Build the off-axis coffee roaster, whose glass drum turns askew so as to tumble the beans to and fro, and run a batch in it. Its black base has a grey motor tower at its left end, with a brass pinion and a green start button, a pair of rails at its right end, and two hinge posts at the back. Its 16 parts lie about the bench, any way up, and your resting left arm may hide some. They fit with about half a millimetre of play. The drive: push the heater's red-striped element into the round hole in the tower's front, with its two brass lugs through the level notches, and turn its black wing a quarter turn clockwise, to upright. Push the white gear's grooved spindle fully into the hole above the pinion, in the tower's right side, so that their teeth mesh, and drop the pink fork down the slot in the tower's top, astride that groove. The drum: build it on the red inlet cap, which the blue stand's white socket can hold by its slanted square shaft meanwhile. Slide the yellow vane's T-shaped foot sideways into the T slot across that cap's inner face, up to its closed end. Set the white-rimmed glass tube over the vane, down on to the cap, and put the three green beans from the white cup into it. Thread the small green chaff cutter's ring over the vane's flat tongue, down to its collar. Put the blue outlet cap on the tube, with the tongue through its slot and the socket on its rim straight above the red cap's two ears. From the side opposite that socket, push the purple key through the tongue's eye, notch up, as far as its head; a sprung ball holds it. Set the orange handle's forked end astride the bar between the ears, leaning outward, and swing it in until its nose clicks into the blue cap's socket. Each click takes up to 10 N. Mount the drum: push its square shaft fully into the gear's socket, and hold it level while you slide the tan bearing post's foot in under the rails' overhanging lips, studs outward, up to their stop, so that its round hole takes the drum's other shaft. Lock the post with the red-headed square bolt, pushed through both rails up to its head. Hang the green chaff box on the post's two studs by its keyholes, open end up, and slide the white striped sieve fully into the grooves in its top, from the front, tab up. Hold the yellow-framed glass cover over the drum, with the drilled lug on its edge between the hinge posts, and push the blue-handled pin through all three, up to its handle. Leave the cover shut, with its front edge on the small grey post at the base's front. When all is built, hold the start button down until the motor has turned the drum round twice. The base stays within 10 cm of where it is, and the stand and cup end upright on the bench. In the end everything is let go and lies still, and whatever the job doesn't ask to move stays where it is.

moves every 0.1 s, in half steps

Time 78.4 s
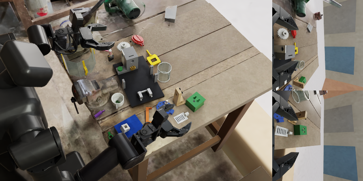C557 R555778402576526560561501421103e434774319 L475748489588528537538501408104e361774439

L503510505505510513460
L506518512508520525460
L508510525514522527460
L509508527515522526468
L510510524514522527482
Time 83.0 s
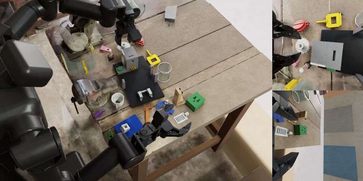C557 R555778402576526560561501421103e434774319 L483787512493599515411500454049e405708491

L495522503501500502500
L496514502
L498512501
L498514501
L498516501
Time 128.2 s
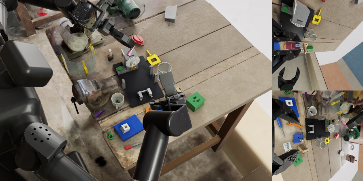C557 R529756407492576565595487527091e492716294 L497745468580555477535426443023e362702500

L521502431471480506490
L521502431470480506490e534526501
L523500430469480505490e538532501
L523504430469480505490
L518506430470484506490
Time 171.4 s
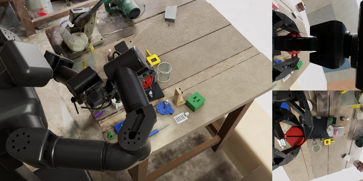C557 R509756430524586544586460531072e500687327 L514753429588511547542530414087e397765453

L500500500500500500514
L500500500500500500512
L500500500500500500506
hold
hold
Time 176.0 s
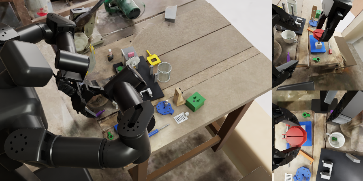C557 R494788395501600501584498554072e500685327 L467786408563577492429553454100e407734481

L495506503507508505500
L491506500505506506500
Re498492505 L489508496504506507500
Re498492505 L494508496503506505500e517458507
Le513460509
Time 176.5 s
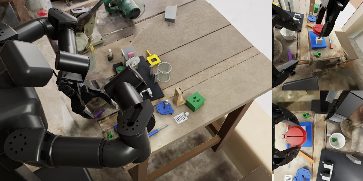C557 R494789395500600501584499554072e499684327 L464789406558581491423550460100e411728481

L505496509
L503498505
hold
hold
hold
R498502501
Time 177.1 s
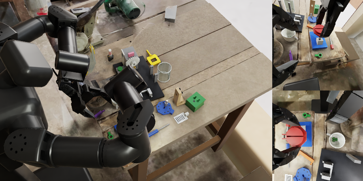C557 R494789395501600501584499554072e499684327 L465788408558581491423551461100e411725482

R496502500
R495506498
R495508498
R493506499
R493504499
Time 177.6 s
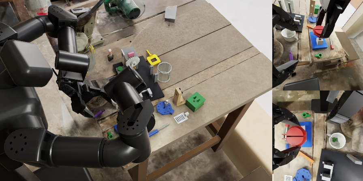C557 R494790395501600501584498554072e500685327 L465788408558581491423551461100e411725482

R496502500
R498502501
R497502499
R496504497
R496504497
R496502497
R496504497
R497506499
R497506499
R497504499
R497504499
R497504499
R497504499
R497504499
R497504499
R497504499
R497504499
R497504499
R497504499
R497504499
R497504499
R497500499
R500494500
R500494500
R501496502
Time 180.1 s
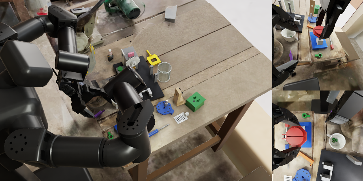C557 R493790395501600501584499554072e500685327 L465788408558581491423551461100e411725482

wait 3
R497500499
hold
R496504500
R497504499
R499504498
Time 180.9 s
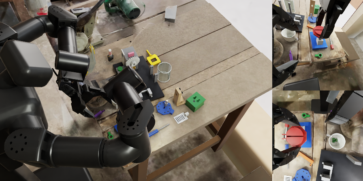C557 R493790395501600501584499554072e500685328 L465788408558581491423551461100e411725482

R501504497
R500504496
R497504495
R494502496
R495504498
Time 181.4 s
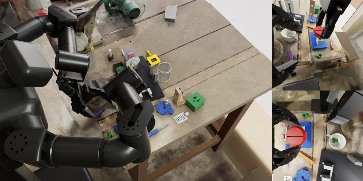C557 R493790395501600501584499554072e500685327 L465788408558581491423551461100e411725482

R496504502
R499504503
R503502501
R499502498
R498502496
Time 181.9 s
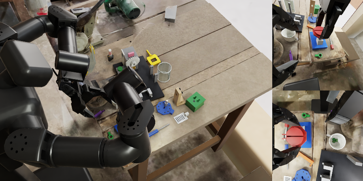C557 R493791395501600501584499554072e500686328 L465788408558581491423551461100e411725482

R498502496
R497502499
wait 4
R500500500
R500498500
hold
R498500501
R501500502
hold
R500502500
hold
hold
R497502499
R497504499
R497506499
R498504501
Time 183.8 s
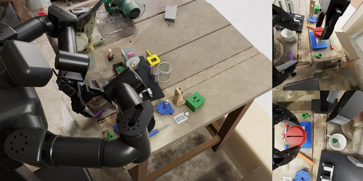C557 R493791394501600501584499554072e500686328 L465788408558581491423551461100e411725482

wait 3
R498504501
R497508499
R497512499
R497512499
R497510499
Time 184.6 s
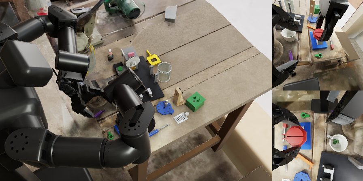C557 R492793394501600501584499554072e500687328 L465788408558581491423551461100e411725482

R497510499
R498506501
hold
hold
hold
R500502500500498500516
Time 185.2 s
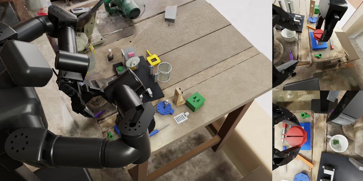C557 R492794394501600501584499554072e500688328 L465788408558581491423551461100e411725482

R500502500500498500516
R500500500500500500514
R499500498498500501507
hold
hold
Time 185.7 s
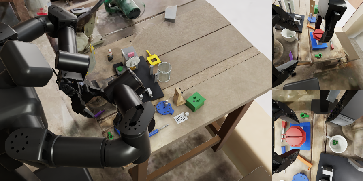C557 R492795394500600501584499555087e500688328 L465788408558581491423551461100e411724482

R503500496
R503500496
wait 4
R502484499
R500466500
R508454521508504498500 Le511468504
R514450540517510498500 Le514458506
R523468558526514498500 L503498505
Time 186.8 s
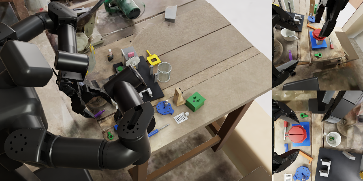C557 R494786399501600508586495551087e500686325 L465788407558581491423551460100e412720483

R529488571530516498500 L502498504
R515500546519512502500 Le510472502
R512504546520514503500 Le512466501
R521504563528516502500 L502498504
R515506544519512502500
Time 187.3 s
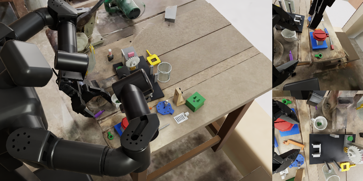C557 R499786413504596529591485537087e500692322 L465788408558581492424551461100e414715484

R514508545519512502500
R521506563528516502500 Le508482498
R515506544520514503500e501542493 Le508478498
R515508542519512502500e500544496
R520506562527516500500
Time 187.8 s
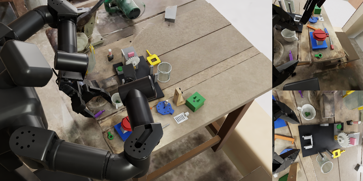C557 R505786427509588547595478523087e501701321 L465788408558581492424551461100e414713484

R514508545520512503500
R514508545518512504500
R524504560525516501500
R512508546519512502500
R511512544519512502500 Le506486499
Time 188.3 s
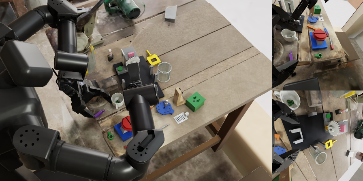C557 R510787439515577562597476507087e500709321 L465788407558581491423551461100e414712484

R520506562528516502500 Le506486499
R512510546520512503500
R509512536514510502500 L514480518496490502460
R515502546520512499500 L525460537494482505460
R514508549521512503500e488552515 L540446552493476504460
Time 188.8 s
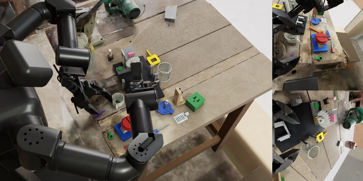C557 R514788452522564573597476492087e499718324 L467784411556583493425547453069e413707486

R508508529513508503500e489538510 L531462536496484500460
R500508509 L529464535496484500471
L530458541492480506481
L541446551491476505492
L530462537496484500500
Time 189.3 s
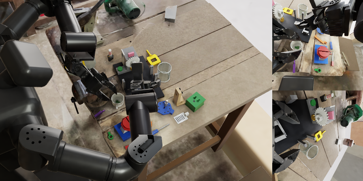C557 R515789454524562575597477488087e498722325 L474774421553584497432541439034e409700489

L528470537496482500500
L530470545491476505500
L540464552493474504500
L541472555492472502500
L545478558491470500500
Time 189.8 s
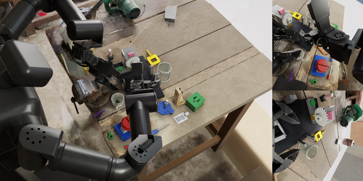C557 R515789454524562575597477488087e497722325 L482767431551586501445534424034e406696490

L533486548492476502500
L534492550492476502500e495510503
L540496556491470500500e495516503
L528504546492474502500
L527504545492476502500
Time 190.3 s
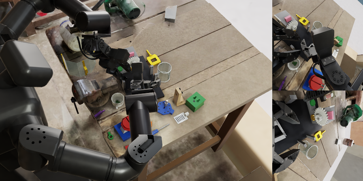C557 R515789454524562575597477488087e497722325 L490765442550587506461528412034e405697491

L536502553491470500500
L527504545493476499500
L527506545493476499500
L534504554492470497500
L527504545495476498500
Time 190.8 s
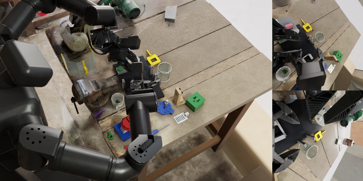C557 R515789454524562575597477488087e497722325 L500765456549586513486522404034e405698491

L525510541493476499500
L534512550492470497500
L524512544495476498500
L522522538495478498500e505528497
L530530545493472495500e506538495
